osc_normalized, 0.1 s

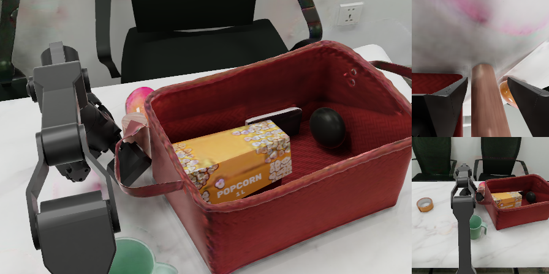R 507 -229 38, 12 -50 -86, 99 11 8, 59. Camera -120 -7 720, 61 -37 -71, -52 -85 0

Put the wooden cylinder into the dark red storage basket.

[-0.003, -0.010, 0.000, 0.000, 0.000, 0.000, -0.38]
